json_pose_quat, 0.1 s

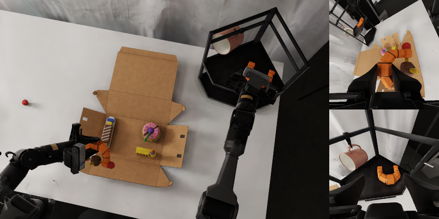R 574 -374 261, 83 -19 -53, -23 -97 -1, 98. L 250 94 230, 44 -65 -62, -85 -7 -53, 35. Camera 122 -165 1272, 27 6 -96, 21 -98 0
{"right": {"position": [0.574, -0.374, 0.261], "rotation": [0.053, 0.868, -0.101, 0.483], "gripper": 0.098}, "left": {"position": [0.250, 0.094, 0.230], "rotation": [0.053, 0.587, -0.681, 0.434], "gripper": 0.035}}

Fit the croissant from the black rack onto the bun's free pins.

{"right": {"position": [0.570, -0.392, 0.248], "rotation": [0.050, 0.899, -0.090, 0.427], "gripper": 0.099}, "left": {"gripper": 0.000}}
